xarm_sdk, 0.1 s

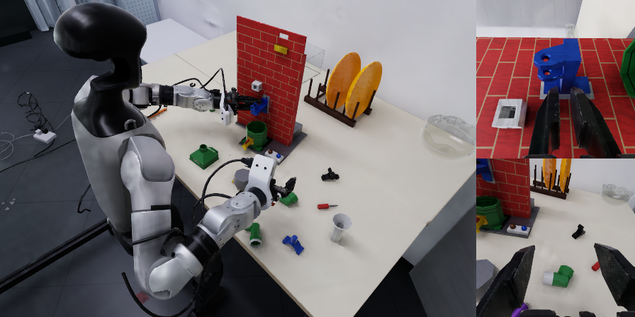R 270 -222 121, 94 23 -25, 27 -95 15, 61. L 410 13 131, 69 -73 1, 0 -1 -100, 10. Camera -118 -534 683, 44 54 -72, 77 -64 0
right.set_servo_cartesian([270.1, -221.8, 121.2, 149.1, -73.0, 45.6])
right.set_gripper_position(606)
left.set_servo_cartesian([409.9, 13.3, 131.4, -89.7, -0.4, -136.6])
left.set_gripper_position(99)

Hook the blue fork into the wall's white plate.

right.set_servo_cartesian([270.2, -221.8, 121.3, 149.5, -73.0, 45.1])
right.set_gripper_position(605)
left.set_servo_cartesian([412.7, 14.6, 132.3, -89.5, 0.1, -136.7])
left.set_gripper_position(0)
